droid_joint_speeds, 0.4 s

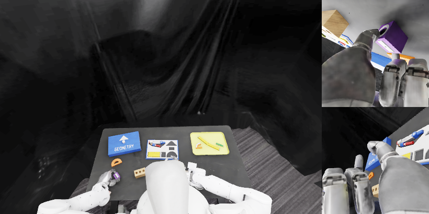R joints 26 -53 27 112 103 -10 -26, 387 -30 215, 90 38 21, 42 -89 -16, 23, tips -44 -81 197, -42 -109 196, -22 -77 99, -3 -78 93, 16 -85 82. L joints 109 -79 -74 104 -65 -44 -9, 353 366 30, 28 -36 -89, 79 62 0, 41, tips -52 67 199, -52 119 198, -28 75 100, -8 77 94, 9 86 86. Camera -46 25 1231, 66 -2 -75, -7 -100 -3

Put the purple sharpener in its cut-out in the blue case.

[0.00, 0.00, 0.00, 0.00, 0.00, 0.00, 0.00, 0.74, 0.000, 0.000, 0.000, 0.000, 0.000, 0.000, 0.000, 0.000, 0.000, 0.000, 0.000, 0.000, 0.000, 0.000, 0.000, 0.58, -0.27, -0.13, 0.28, -0.52, 0.48, -0.43, 1.00, 0.000, 0.000, 0.000, 0.000, 0.000, 0.000, 0.000, 0.000, 0.000, 0.000, 0.000, 0.000, 0.000, 0.000, 0.000]
